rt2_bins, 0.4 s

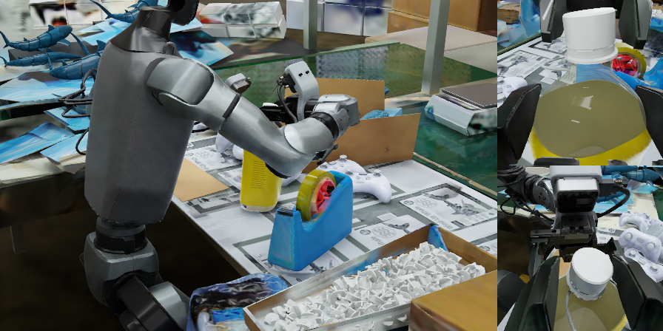R 238 40 202, -39 90 -18, 92 40 -2, 40. L 233 41 158, 46 -88 -11, -88 -47 1, 74. Camera -353 -1110 642, 40 83 -40, 90 -43 0

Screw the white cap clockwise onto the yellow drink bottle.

0 129 129 129 126 126 127 189 128 128 128 128 128 128 144
